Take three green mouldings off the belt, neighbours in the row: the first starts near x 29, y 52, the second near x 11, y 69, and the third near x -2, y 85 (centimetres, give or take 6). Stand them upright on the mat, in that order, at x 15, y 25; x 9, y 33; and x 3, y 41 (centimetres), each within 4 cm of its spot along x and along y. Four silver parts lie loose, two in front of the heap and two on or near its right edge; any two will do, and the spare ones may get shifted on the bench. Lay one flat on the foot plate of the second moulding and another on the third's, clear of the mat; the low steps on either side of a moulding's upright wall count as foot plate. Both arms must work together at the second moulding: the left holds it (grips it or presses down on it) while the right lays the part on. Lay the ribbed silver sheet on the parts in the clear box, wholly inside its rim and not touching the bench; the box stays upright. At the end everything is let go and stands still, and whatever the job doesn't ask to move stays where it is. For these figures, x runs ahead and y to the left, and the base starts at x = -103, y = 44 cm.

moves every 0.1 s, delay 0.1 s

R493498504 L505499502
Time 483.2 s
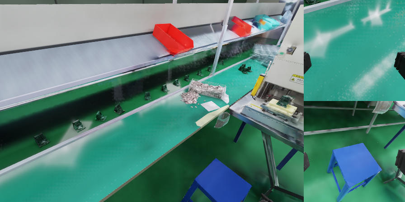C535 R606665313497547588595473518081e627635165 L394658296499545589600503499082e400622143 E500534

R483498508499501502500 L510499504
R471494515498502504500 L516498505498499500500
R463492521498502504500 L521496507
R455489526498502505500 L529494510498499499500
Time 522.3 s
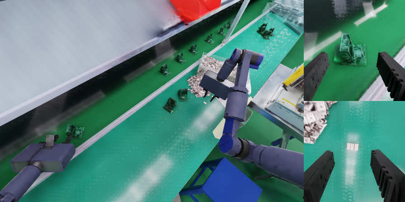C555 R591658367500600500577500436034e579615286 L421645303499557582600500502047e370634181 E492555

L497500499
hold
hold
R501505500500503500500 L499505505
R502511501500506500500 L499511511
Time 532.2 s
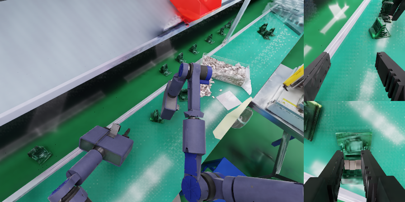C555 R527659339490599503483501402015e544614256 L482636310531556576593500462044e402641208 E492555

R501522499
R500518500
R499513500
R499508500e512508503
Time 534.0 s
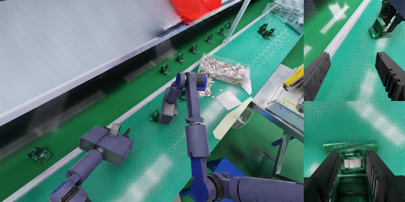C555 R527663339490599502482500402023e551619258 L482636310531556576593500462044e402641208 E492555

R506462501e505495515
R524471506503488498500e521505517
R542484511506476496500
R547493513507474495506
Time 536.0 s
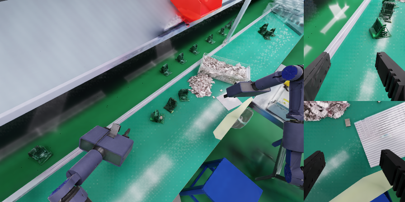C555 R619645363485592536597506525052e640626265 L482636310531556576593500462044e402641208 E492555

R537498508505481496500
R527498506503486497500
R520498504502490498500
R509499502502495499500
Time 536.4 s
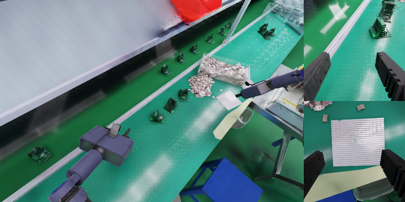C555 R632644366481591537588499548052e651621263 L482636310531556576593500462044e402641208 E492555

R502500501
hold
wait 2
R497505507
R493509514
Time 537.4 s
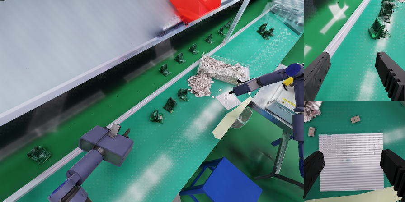C555 R624656384482591538589499545052e642620272 L482636310531556576593500462044e402641208 E492555

R484528528
R492528512
R497522504
R499515501
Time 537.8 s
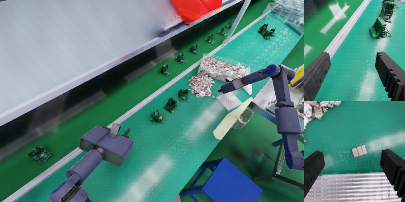C555 R621666389482590539590499544052e637620276 L482636310531556576593500462044e402641208 E492555

R502508497
R503503493
R505501490
R507501486
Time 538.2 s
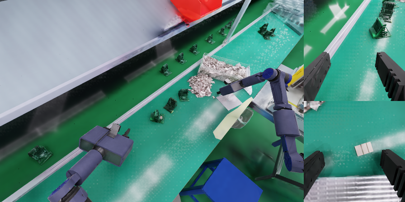C555 R621667387481590539589499545052e637622273 L482636310531556576593500462044e402641208 E492555

R509501482
R511501479
R511501479
R511502479
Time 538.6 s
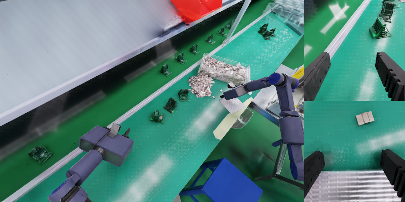C555 R626667378481590539589499545052e642624266 L482636310531556576593500462044e402641208 E492555

R511501479
R510499480
R506482490499501501500
R502467499499502502500
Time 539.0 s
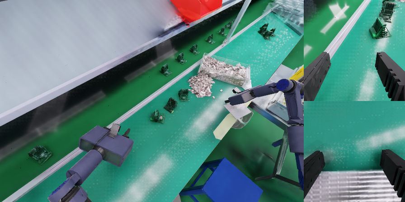C555 R629666371481591537590500545052e645626260 L483636310531556576593500462044e402641208 E492555

R507473495500509511500
R514486486499516519500
R518495481498518521495
R519499480498518522495
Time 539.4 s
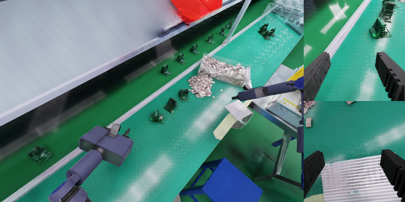C555 R634656367468585542594522526050e645627257 L482636310531556576593500462044e402641208 E492555

R519501479498518522493
R519501479498519522494
R518501480498519522492
R519500480499519522494e489512479
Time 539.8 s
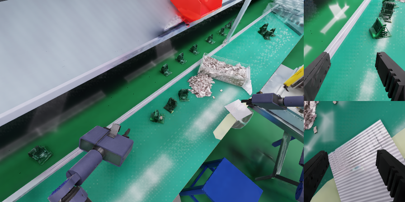C555 R643656358453571552582557495040e640634247 L482636310531556576593500462044e402641208 E492555

R519500480499519522493e488511479
R519500480498518522494
R518500480498518522493
R518500480499519522494
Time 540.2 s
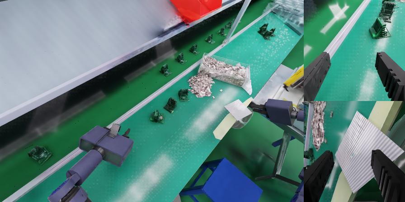C555 R651656351448558563558578476032e635638240 L482636310531556576593500462044e402641208 E492555

R516500482499517520494e492507478
R514500485499514517495e499504475
R511501489499509511500
R507501492499506507500
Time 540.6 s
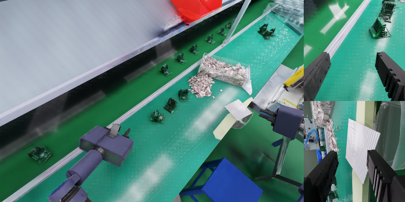C555 R657656344449546573530589465026e632641233 L483636310531556576593500462044e402641208 E492555

R504500496500503504500e504500489
Re506499490
hold
hold
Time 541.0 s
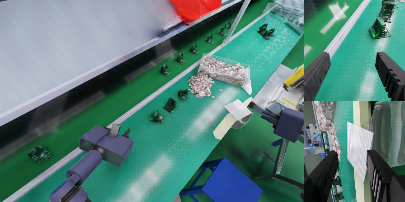C555 R658656343450544575526590465026e631641230 L482636310531556576593500462044e402641208 E492555

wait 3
R500503501503501502500
R500506501506502504500
R500511500510502507500e496502488
R500515500514502509500e496502488
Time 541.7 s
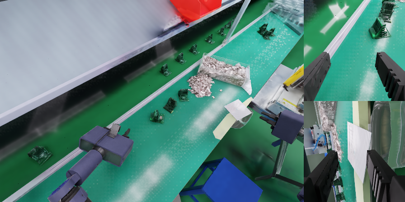C555 R658659343449530581518595476026e629642230 L482636310531556576593500462044e402641208 E492555

R500518499514503510500
R500517501514503510500
R497515505513503509500e497500508
R495512509512502508500e501499509
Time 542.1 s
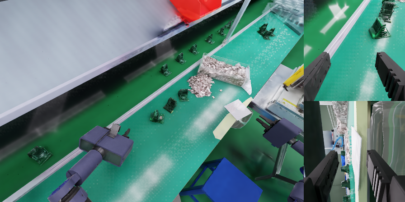C555 R657666344450506586504600496026e626642231 L482636310531556576593500462044e402641208 E492555

R492508512507501505500
R492503516502501502500
R491501516
R490500516
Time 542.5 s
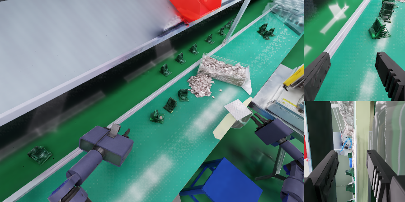C555 R654667350450500587501600500026e625642235 L482636310531556576593500462044e402641208 E492555

R491500515
R493500513e502499504
R497499507500500500474e504499500
R499500501500500500474
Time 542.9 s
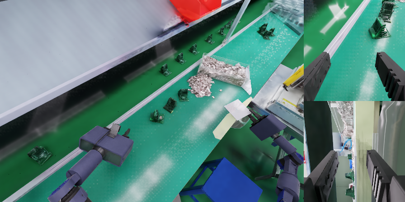C555 R651668355450500587501600500007e624642237 L482636310531556576593500462044e402641208 E492555

R500500500500500500488
hold
hold
hold
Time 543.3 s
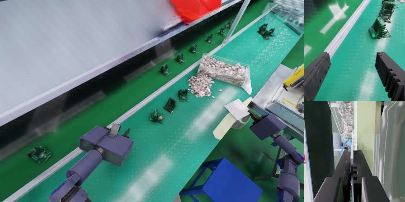C555 R651667355450500587501600500002e624642237 L482636310531556576593500462044e402641208 E492555

R500493500
R500486500
R496478506
R493471512
R491471515
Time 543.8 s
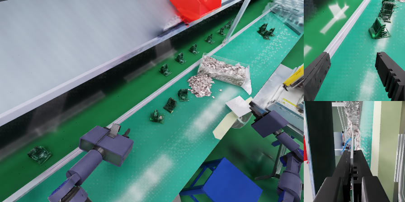C555 R649657358450501587501600500002e623642237 L482636310531556576593500462044e402641208 E492555

R490473517
R492479514
R495487509
R498494504
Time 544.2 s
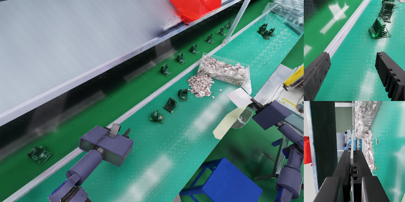C555 R647650363451501587501600500002e622642238 L482636310531556576593500462044e402641208 E492555

R499498501
hold
hold
R497498504499503500498
R494495508498507500498
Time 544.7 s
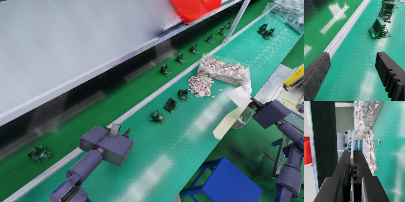C555 R646648364452501588501600500002e618643237 L482636310531556576593500462044e402641208 E492555

R490491514496514500498
R486488519494519499498
R482485522493522499498
R480483525493525499498
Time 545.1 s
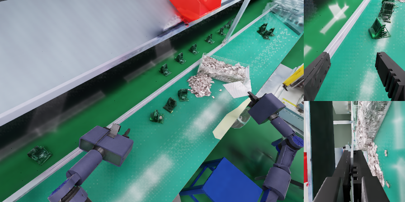C555 R641644372478510597500599490002e600643237 L482636310531556576593500462044e402641208 E492555

R479482527492526499498
R479481528492526500498
R484481536490525499499
R488482545488523501498
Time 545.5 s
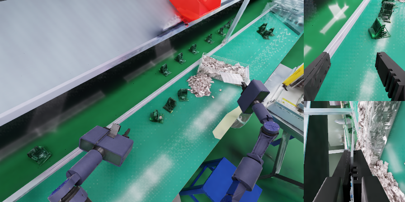C555 R633636388521526594494597475002e567629254 L482636310531556576593500462044e402641208 E492555

R498484552488515502498
R507488556487508504498
R517490555488504504498e517459566
R519490555489500504498e537472556
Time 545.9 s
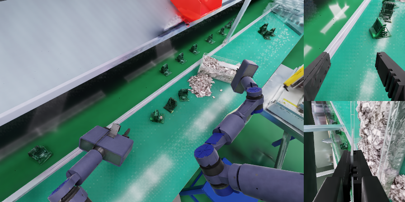C555 R636633412529545584484589458002e557608281 L482636310531556576593500462044e402641208 E492555

R518504540489499502498
R513513526491500503498
R506521512493500503498e524503510
R502518505496500502498e521515499
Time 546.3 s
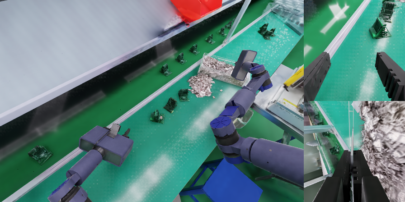C555 R640637421527555579480583449002e567602293 L482636310531556576593500462044e402641208 E492555

R502515500
R501509500
R501505500500500500540
R501501500500500500540e505507496
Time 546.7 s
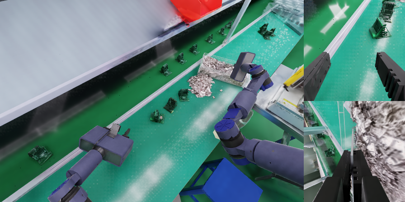C555 R640643421526557577480582446013e571605293 L482636310531556576593500462044e402641208 E492555

R500500500500500500540e504506497
R501500499500500499535
R500500500500500500518
hold
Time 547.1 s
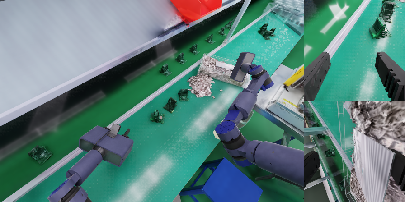C555 R641642421527557578480582446065e572607292 L482636310531556576593500462044e402641208 E492555

hold
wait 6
R498496493
R497491487
R494488483
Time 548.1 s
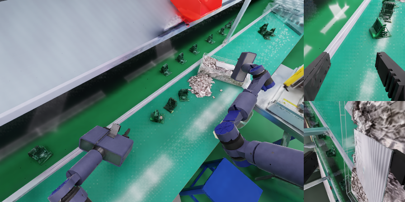C555 R641640419527557578480582447065e570607290 L482636310531556576593500462044e402641208 E492555

R493486481e490510486
R492479478e489509486
R491472475
R491469477
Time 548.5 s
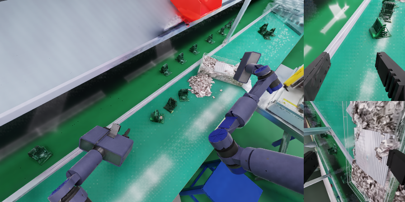C555 R638631409527557578480582447065e565609286 L483636310531556576593500462044e402641208 E492555

R492468479
R494476485
R496484490e497502496
R498492495e501504497
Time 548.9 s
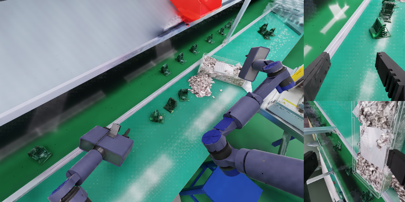C555 R634620402527557578480582447065e559607284 L482636310531556576593500462044e402641208 E492555

hold
hold
hold
hold
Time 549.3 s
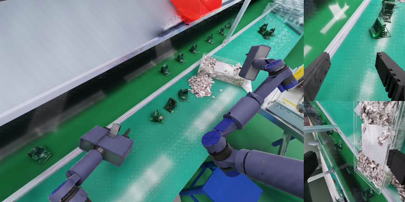C555 R634619402527557578480582447065e559607284 L482636310531556576593500462044e402641208 E492555

hold
hold
hold
hold
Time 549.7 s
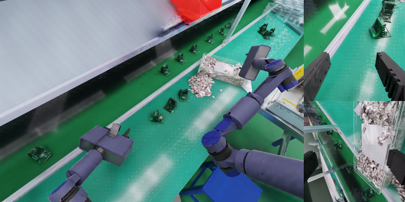C555 R634619402527557578481582447065e559607284 L482636310531556576593500462044e402641208 E492555

hold
hold
hold
hold
